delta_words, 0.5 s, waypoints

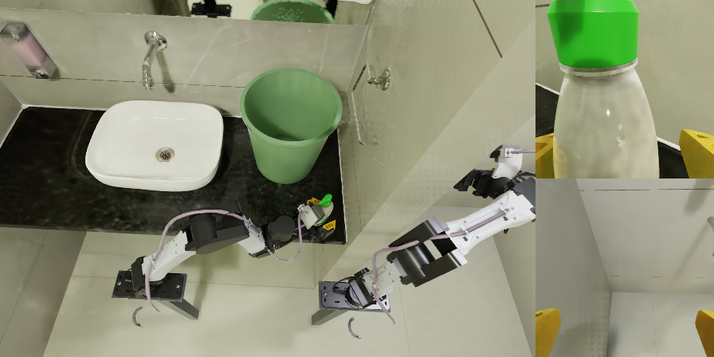R 566 690 425, 1 54 84, 100 2 -2, 94. L 206 923 403, 86 4 50, 50 0 -86, 71. Camera 995, 2 87 50, 100 -2 0

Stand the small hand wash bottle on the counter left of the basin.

R right 0 L left 4 down 6 away 7 tipnear 1 ccw 1 tipleft 1 close 13
